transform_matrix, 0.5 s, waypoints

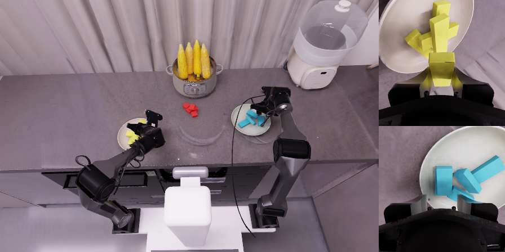R 429 -364 81, 28 -6 -96, 18 98 -1, 49. L 356 226 104, 62 45 -64, 4 80 59, 28. Camera -180 -1 913, 56 1 -83, -3 -100 -3
right matrix: -0.941 0.182 0.284 0.429 0.172 0.983 -0.060 -0.364 -0.290 -0.008 -0.957 0.081; gripper: 0.049
left matrix: -0.781 0.036 0.624 0.356 0.393 0.804 0.446 0.226 -0.486 0.593 -0.642 0.104; gripper: 0.028

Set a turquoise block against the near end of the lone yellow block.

right matrix: -0.971 0.178 0.160 0.427 0.176 0.984 -0.024 -0.360 -0.162 0.005 -0.987 0.035; gripper: 0.048
left matrix: -0.794 0.035 0.607 0.339 0.194 0.961 0.199 0.164 -0.576 0.276 -0.770 0.075; gripper: 0.000
